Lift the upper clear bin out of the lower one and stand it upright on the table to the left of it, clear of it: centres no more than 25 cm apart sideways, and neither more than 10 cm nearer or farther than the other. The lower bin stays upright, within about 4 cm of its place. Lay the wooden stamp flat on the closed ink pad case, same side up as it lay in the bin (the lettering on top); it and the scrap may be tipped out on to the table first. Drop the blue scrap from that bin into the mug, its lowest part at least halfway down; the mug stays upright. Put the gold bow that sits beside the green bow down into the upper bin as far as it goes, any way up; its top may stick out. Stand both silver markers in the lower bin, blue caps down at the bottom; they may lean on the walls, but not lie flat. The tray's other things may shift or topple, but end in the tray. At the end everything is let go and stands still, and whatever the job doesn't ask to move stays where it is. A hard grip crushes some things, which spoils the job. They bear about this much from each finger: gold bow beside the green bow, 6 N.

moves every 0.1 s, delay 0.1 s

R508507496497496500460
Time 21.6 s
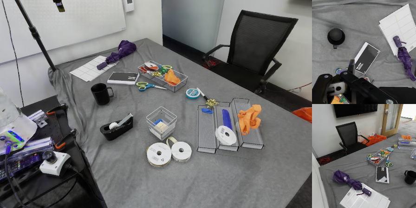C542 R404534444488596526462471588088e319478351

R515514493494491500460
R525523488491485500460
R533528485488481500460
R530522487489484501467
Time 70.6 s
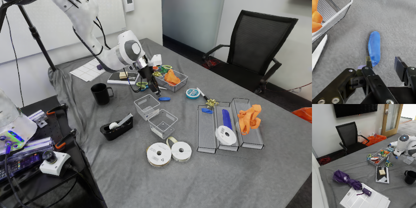C542 R499644433543588479498478402041e403507399

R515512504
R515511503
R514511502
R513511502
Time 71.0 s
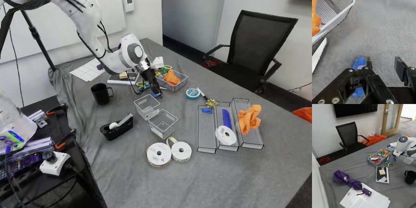C542 R501647433543588480499478402041e405510400

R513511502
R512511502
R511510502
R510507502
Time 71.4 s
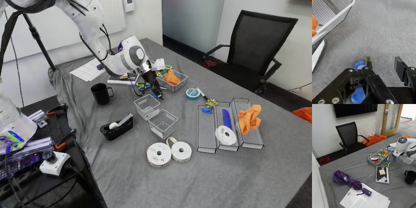C542 R502649433543588479499478403041e406513400

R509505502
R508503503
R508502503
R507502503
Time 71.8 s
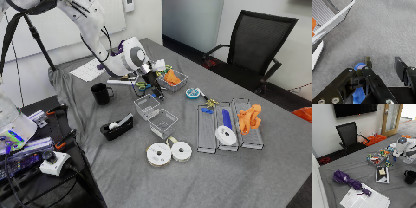C542 R503650433544588479499478402041e407514401

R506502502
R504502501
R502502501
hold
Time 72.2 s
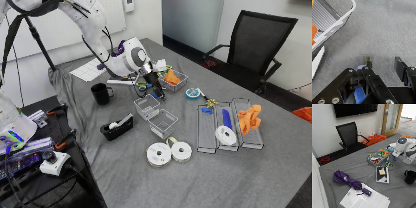C542 R505651433545587480497479402041e407515401

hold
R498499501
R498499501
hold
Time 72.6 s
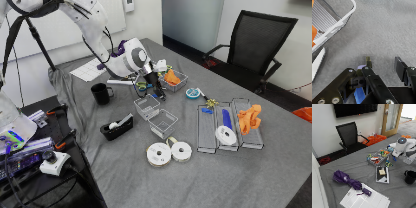C542 R505651433544587480497479402041e408515401

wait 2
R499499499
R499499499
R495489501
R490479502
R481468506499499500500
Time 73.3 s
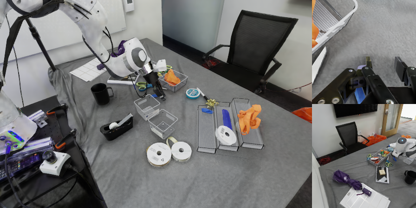C542 R505651434545587481497480402041e407514400

R471460507498498500500
R462461508498496500500
R458466507497494501500
R459473505497494501500
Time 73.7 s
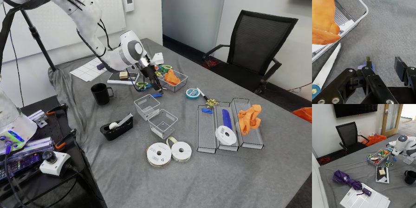C542 R501642439546587484501481402041e404509400

R464480502497495501500
R470484500497496500500
R474487499498497500500
R478489499
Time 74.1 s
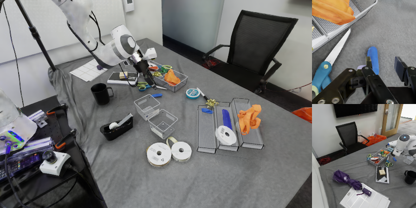C542 R493637443547587486507480402041e399502399

R480490499499498500500
R482490499
R483490500499498500500
R484490500
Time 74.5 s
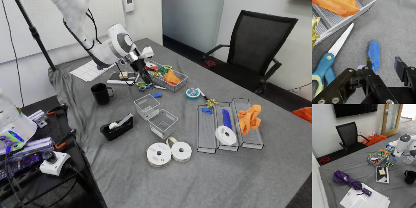C542 R489636443547587486509479403041e397500399

R484491500
R487492499
R489493498
R491494497
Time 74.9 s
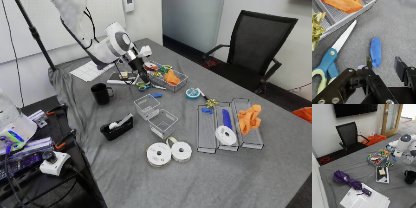C542 R487635445547587487511479403041e396499399

R492495497
R492495497
R493495497
R496496497
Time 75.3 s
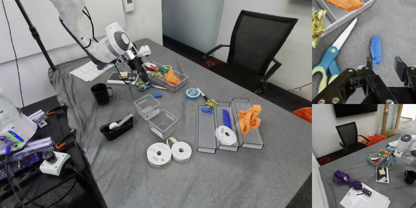C542 R486634445547587487511479403041e395498399

R499497496
R501499497
R501500498
hold
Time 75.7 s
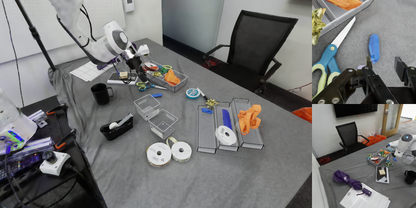C542 R485633444547587486511479403041e393497399

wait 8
R506512500500498500500
R510522499500497500500
R515532499500496500500
R519536502501495500500
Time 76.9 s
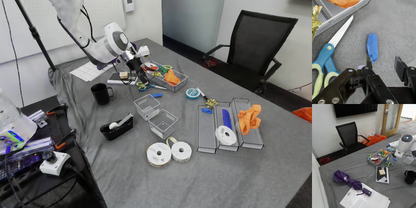C542 R485635442547587485511478403041e394498399

R520535505502496500500
R519530507502496499500
R518525508502496499500
R516520508502497499500
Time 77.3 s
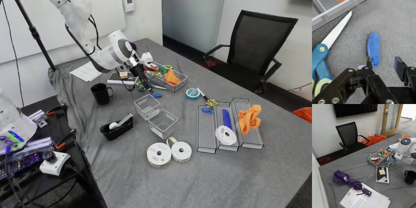C542 R488643441546587485513477403041e399503401

R515517507502497499500
R513515507502497499500
R513514506503497499500
R512515505503497499500
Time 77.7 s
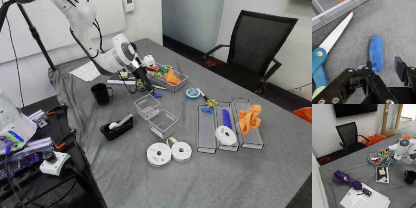C542 R491647441547587485513477404041e401507403

R512514505502497499500
R510512505502497499500
R508510506502498500500
R507508506502498500500
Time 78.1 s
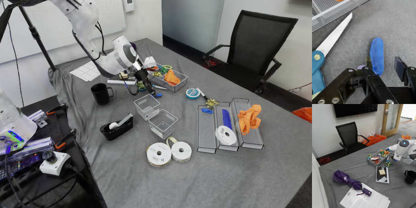C542 R492649441547587486513477404041e402509403

R506506506502498500500
R505506506502498500500
R505506505502498500500
R504506505502498500500
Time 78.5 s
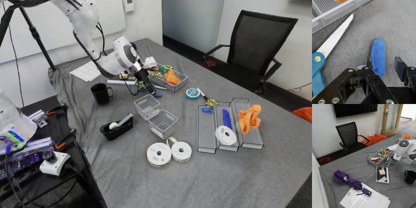C542 R493649441547587486514477404041e403510403

R504505503
R503503501
hold
hold
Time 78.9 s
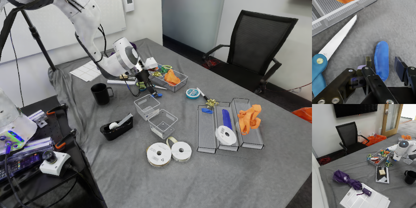C542 R494651442547587488515478404041e404511404

R499498501
R498498501
R498499501
R498499500
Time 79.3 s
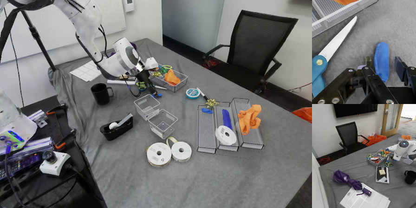C542 R494651442548587488515479403041e404511403

R499498499
R499498498
R499498498
R499498498
R499498499
R499498499
R499498499500500500460
R499498499500500500460
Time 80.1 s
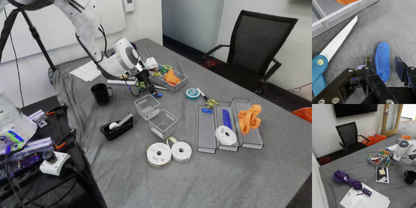C542 R494651443547587489515479403040e404511403

R499498498500500500462
R499499499500500500472
R498499499500500500481
R498500499500500500484
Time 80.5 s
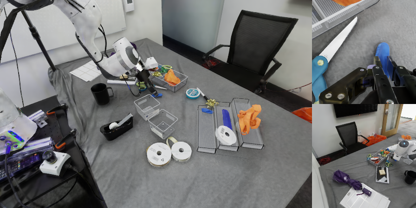C542 R494651442548587489515479403016e404511403

R498500499500500500484
R498500499500500500484
R498500499
hold
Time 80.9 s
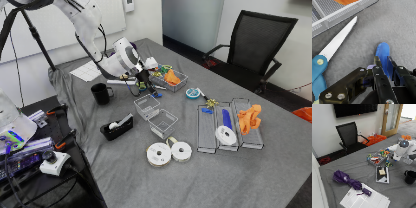C542 R494651442548587489515479403016e404511403

hold
hold
R500486500
R499473500
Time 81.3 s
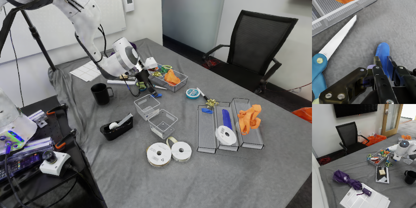C542 R494651442548587489515479403016e403510402

R486459498500502506490
R471450496499503512490
R459454492498504517490
R451462489498503520490
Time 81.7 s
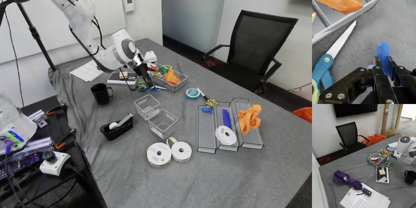C542 R491640443543589489513481403015e400504399

R453473488498502519490
R452479488498502520490
R452481488499503520490
R456483491500503519490
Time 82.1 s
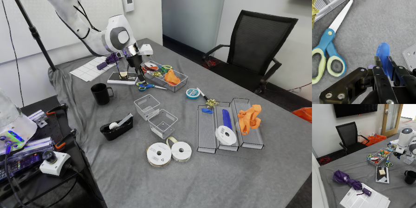C542 R478631441527595486511483402015e394494391

R456481492500503519490
R455479493500503519490
R458480495501502518490
R457478496502502519495
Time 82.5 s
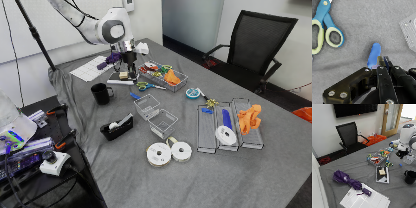C542 R465626439509598484508483402003e389489387

R456477496502503520500
R459478496502503519500
R500500500500500500500
R500500500500500500500
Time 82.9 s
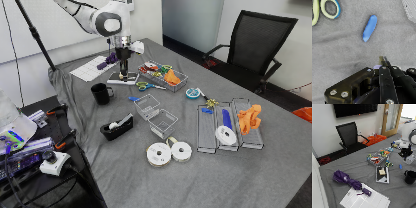C542 R454620437493598483506484402000e385485385

R501504502
R499503503
R501502505
R502501505
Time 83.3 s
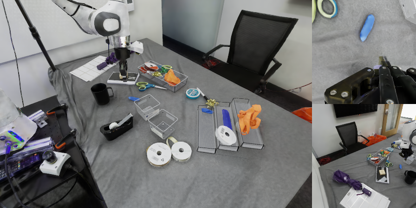C542 R454620436494598482507483402000e385485385

R502501505
R502504506502503498540
R502508507503505495540
R501513508504508489538
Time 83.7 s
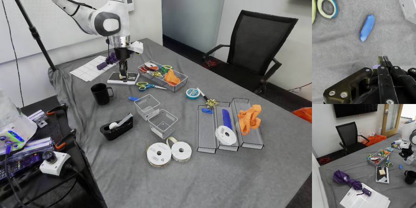C542 R454620436495598483505483402008e385485385

R500518507504509485529
R499520506504510482520
R498519505504511480511
R498518505504512480500
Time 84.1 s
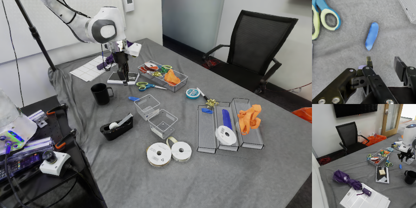C542 R455626438508599486493486401041e384485386

R497516505504512480500
R498510505504509486500
R499509506504508487500
R501508505504507488500
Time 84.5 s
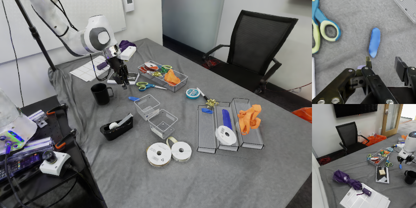C542 R454631439524596486480491402042e383485390

R502509505503507489500
R501510505503506491500
R502511506503505492500
R502512507503505491500
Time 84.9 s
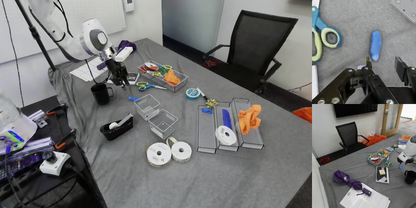C542 R454633439534593486472496404042e382486392

R503514506502505491500
R502512506502504493500
R503509506502502496500
R505506506
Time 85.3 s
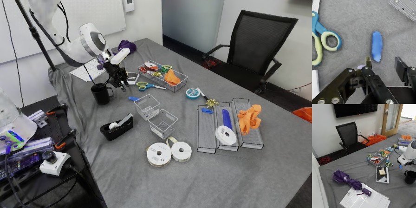C542 R453635439541590486467500405042e382487395

R507504505
R507504505
R506504506
R506504506
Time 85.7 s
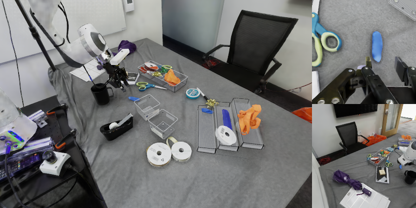C542 R453636439541590486467501406042e382487396

R504504505
R503503504
R502501502
hold
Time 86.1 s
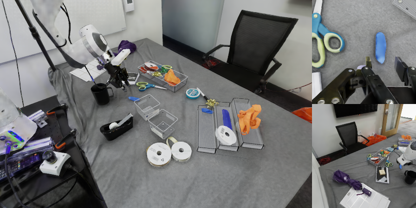C542 R454637441542590487467501406042e383488397

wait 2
R499499499
R499499499
R499499499
R499499499
R499499499
R499499499
R503508496
R507517492
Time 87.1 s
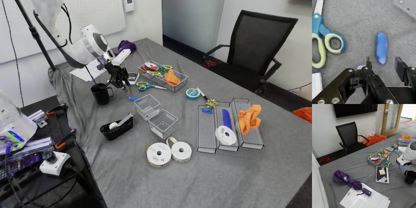C542 R455637441542590487467501405042e384489397

R510525491
R512529492
R513529496
R512525499
